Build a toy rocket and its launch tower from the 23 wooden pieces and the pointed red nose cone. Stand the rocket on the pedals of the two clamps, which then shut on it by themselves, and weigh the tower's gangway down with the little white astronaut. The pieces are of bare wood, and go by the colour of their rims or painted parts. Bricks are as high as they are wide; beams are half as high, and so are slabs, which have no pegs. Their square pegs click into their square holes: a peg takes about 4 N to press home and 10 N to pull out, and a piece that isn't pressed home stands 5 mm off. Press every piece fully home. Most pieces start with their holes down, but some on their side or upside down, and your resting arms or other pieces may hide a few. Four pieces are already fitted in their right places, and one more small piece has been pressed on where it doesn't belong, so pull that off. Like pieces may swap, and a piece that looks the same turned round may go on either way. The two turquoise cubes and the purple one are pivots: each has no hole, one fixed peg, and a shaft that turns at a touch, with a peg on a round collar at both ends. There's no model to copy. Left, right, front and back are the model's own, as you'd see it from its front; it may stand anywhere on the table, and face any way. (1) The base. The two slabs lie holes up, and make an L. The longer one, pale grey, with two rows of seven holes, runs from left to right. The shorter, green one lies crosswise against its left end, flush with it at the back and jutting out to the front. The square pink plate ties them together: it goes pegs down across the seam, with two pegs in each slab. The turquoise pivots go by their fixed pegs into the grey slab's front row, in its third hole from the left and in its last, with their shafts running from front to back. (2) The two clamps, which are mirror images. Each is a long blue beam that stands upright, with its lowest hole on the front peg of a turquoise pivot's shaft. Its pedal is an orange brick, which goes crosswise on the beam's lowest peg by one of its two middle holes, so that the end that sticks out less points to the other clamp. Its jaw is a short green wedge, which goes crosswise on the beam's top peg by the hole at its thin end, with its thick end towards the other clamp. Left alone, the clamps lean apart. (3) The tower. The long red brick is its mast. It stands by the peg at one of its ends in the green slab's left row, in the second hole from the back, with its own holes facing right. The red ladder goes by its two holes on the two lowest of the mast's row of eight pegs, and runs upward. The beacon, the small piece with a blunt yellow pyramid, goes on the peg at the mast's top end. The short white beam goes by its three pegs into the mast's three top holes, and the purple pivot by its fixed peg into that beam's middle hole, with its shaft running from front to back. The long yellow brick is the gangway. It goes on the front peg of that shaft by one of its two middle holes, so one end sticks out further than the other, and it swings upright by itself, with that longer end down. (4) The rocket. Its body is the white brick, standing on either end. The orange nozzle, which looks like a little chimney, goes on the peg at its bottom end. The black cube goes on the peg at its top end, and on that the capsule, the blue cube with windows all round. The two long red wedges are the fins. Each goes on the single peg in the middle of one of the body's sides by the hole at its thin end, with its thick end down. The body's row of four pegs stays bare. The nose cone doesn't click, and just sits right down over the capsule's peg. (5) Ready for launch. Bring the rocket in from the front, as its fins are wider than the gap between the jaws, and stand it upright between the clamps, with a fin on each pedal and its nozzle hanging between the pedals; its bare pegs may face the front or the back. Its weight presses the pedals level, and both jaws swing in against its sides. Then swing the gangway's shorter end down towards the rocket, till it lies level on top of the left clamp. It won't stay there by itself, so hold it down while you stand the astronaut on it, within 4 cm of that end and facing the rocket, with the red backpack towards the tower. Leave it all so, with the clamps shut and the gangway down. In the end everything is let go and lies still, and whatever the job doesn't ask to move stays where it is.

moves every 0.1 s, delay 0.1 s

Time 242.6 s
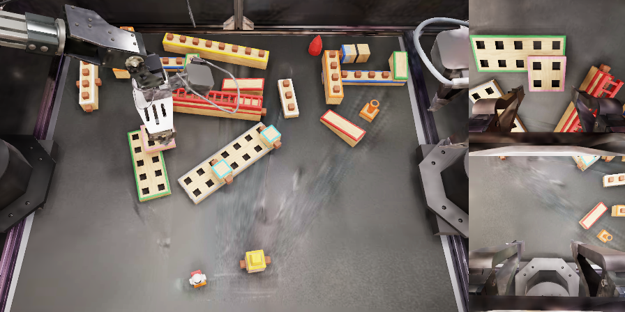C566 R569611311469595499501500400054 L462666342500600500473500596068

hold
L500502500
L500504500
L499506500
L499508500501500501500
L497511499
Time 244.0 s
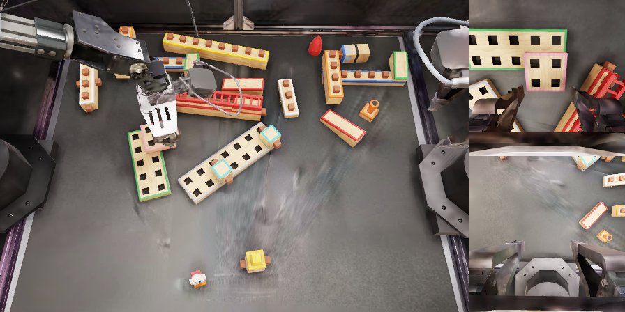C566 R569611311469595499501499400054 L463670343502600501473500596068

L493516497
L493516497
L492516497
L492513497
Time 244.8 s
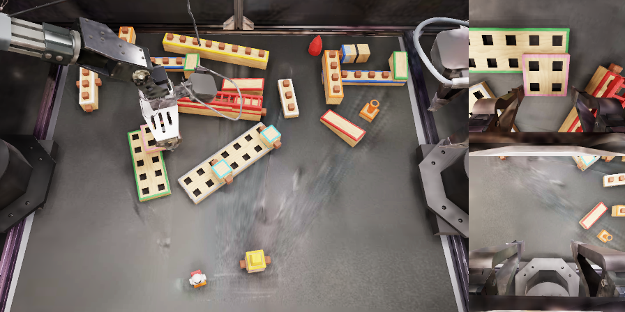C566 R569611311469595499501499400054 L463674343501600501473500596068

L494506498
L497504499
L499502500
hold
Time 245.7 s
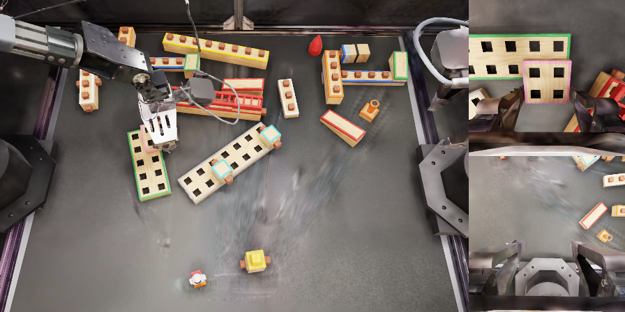C566 R569611311469595499501499400054 L462676342499600500474500596062

L500500500500500500460
L500500500500500500460
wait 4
L502489498500498500490
L505477495
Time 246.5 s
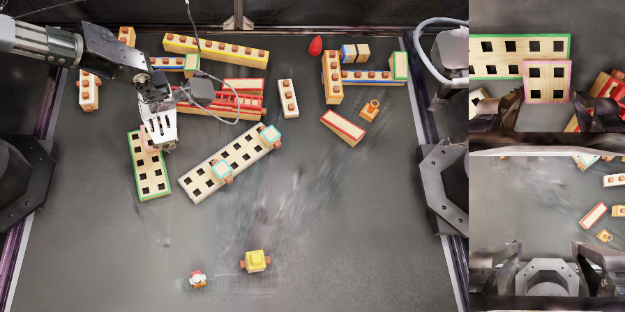C566 R569611311469595499501499400054 L461676342499600500473500596062

L517467482501492499490
L530461470502487497490
L532472462501486497490
L530482462501488496490
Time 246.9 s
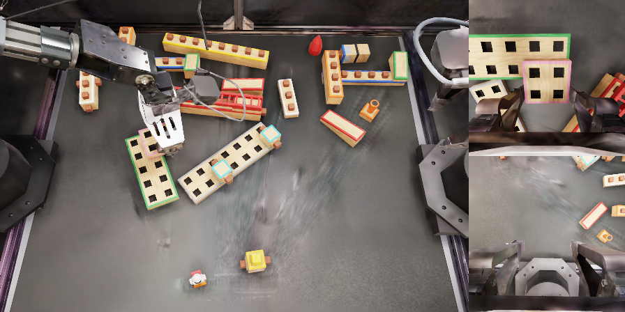C566 R569611311469595499501499400054 L465668334496600500461499592062

L527489466501488497490
L520493476501492498490
L517498479500493498490
L515500482500493498490
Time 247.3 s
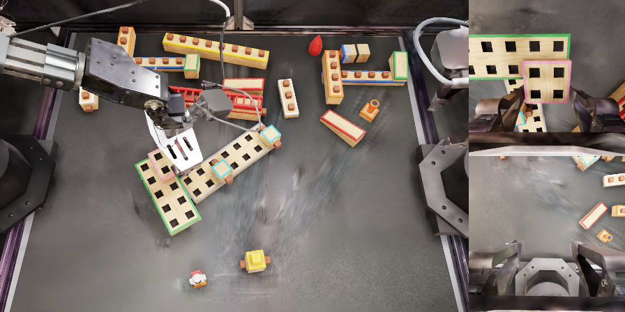C566 R569611311469595499501499400054 L471665323498600500449498586062

L515501483501494498490
L514501484501495498490
L513500488500496497490
L511501491500497497490
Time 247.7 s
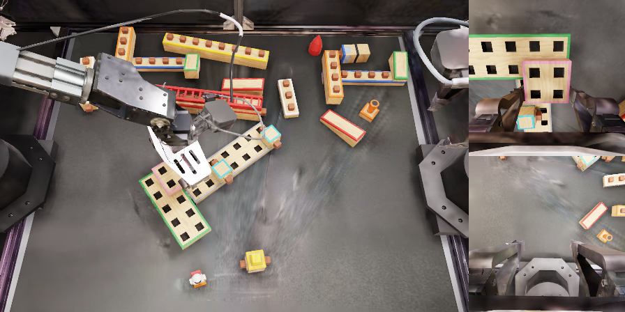C566 R569611311469595499501499400054 L473667317497600500443498582062

L510501493500498497490
L509501493500498498490
L509502493
L510501493500498498490
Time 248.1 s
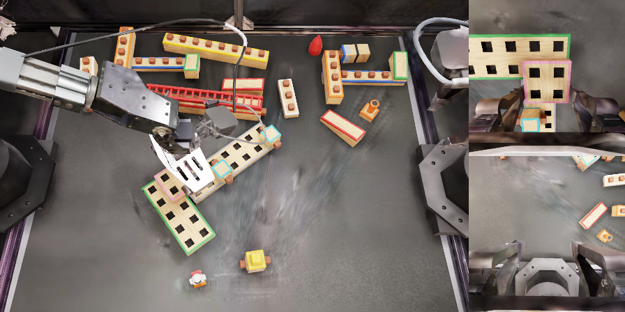C566 R569611311469595499501499400054 L474669315498600500440498580062

L509500494501498498490
L508498496
L508497499
L508496500
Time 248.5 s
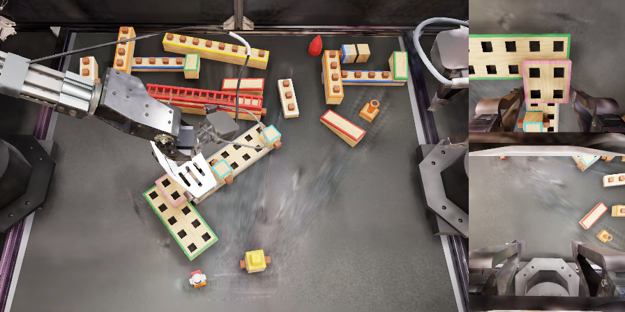C566 R569611311469595499501499400054 L475670313497600501439498579062

L508496500
L507496500
L506497500
L504498499
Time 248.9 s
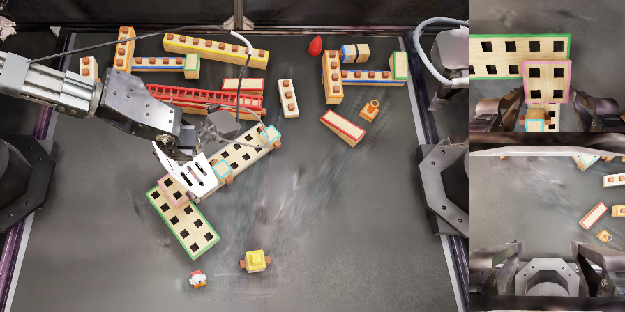C566 R569611311469595499501499400054 L476669313498600501438498579062

L502499500
hold
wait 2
L500501499498500501490
L501501498498500502490
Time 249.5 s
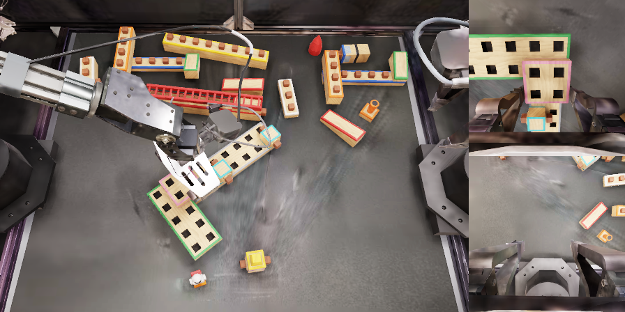C566 R569611311469595499501499400054 L477669313499600501439499579062

L501504499
L499506501
L499508501
L499508501
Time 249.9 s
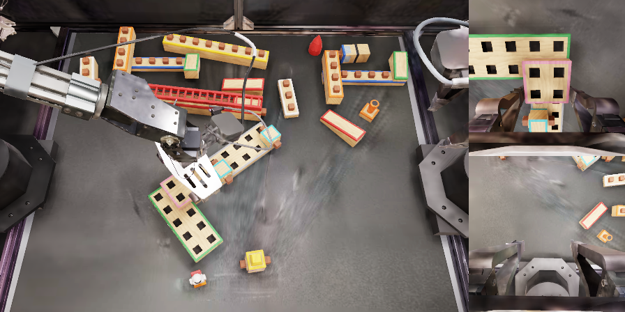C566 R569611311469595499501499400054 L477670312498600500438499579062

L498507501
L498506501
L497506501
L497505503
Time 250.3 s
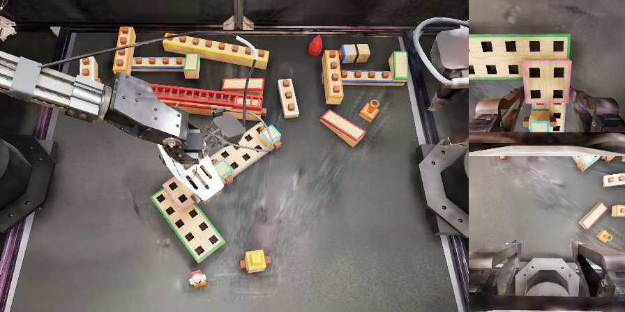C566 R569611311469595499501499400054 L478672312499600500438499579062

L498504503
L498503503
L498502503
L499501503
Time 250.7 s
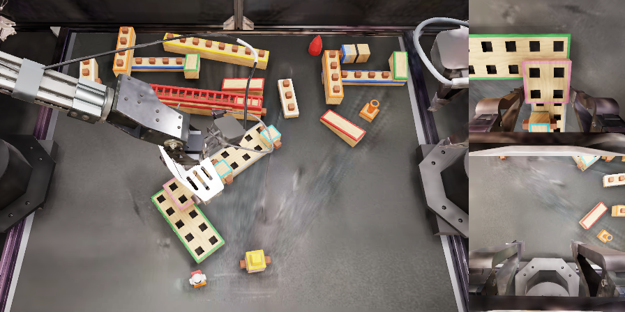C566 R569611311469595499501499400054 L478673312498600500439499579062

L499502503
L499502503
L499501503
L499502502
hold
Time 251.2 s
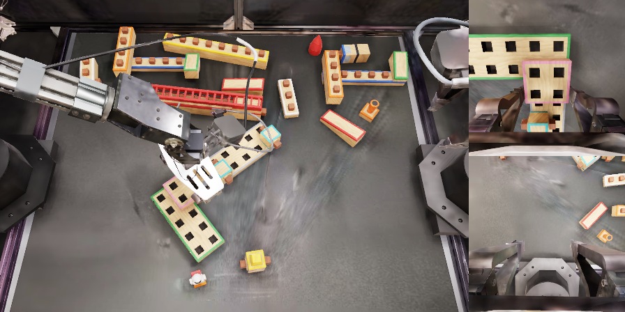C566 R569611311469595499501499400054 L478673313498600499439499579062

L498503500
L499502501
L499502501
L500500500
L500500500
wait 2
L500495500
L499490500
L499487499499500501490
L499485497498500501490
L501486498
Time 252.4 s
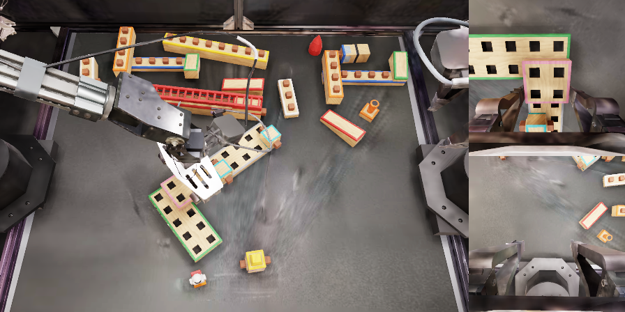C566 R569611311469595499501499400054 L476672313495600499439498579062

L503489498
L503493499
L503495499
L504496499
L503497499
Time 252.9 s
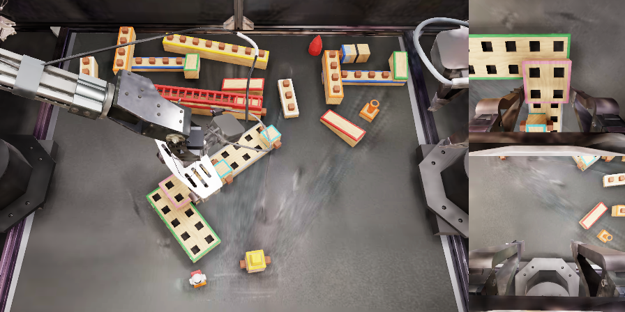C566 R569611311469595499501499400054 L476671312494600498438498579062

L502498499
L502497499
L501497500
L500498499
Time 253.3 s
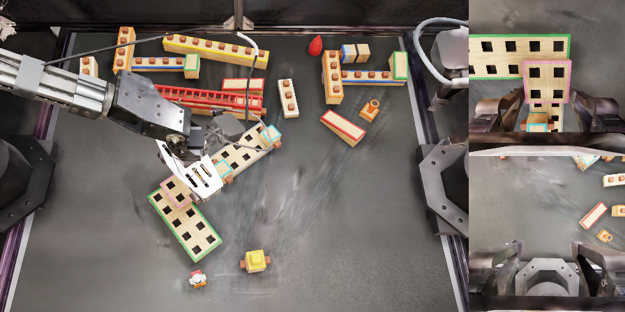C566 R569611311469595499501499400054 L477671312495600498438499579062

L500498500
L501497500
L500498499
hold
L500498499
L500498499
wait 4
L499501499
L498502498
L498503498
L498504499
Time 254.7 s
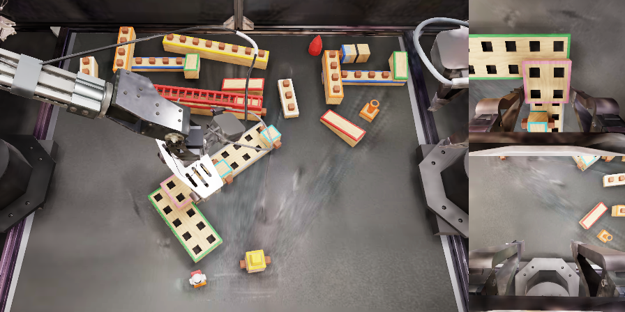C566 R569611311469595499501499400054 L477671312496600497438499579062

L499504500
L499505500
L501504501
L502504503
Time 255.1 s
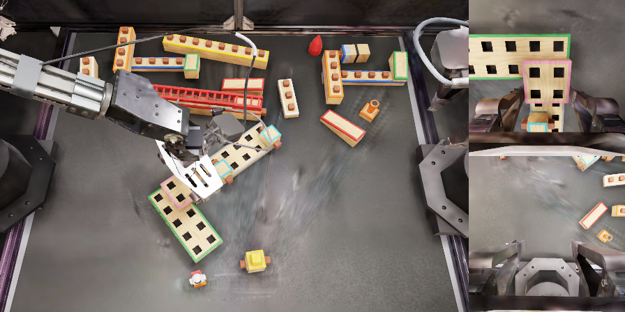C566 R569611311469595499501499400054 L477671312496600497438500579062

L501504501
L501504501
L501504501
L501505502
L501505501
L501506502
L502504502
L502502502
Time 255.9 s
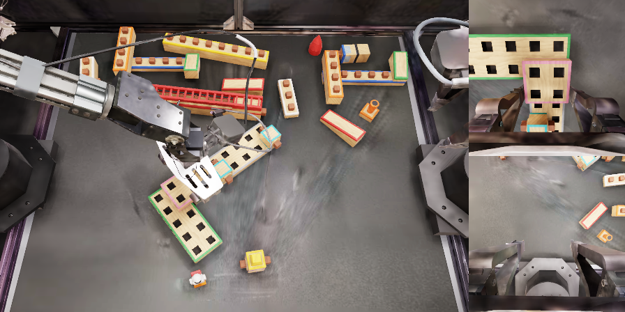C566 R569611311469595499501499400054 L477673312496600497439499579062

L502502502
L502503501
L501502501
L501501501
